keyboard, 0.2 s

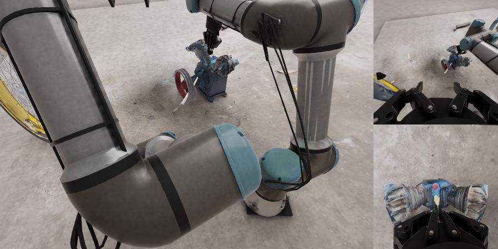R 100 498 965, -10 99 -7, 47 -2 -88, 5. L -155 169 602, -1 86 51, 100 3 -3, 88. Camera 754, -2 73 68, 100 3 0

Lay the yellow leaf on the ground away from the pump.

R> x5
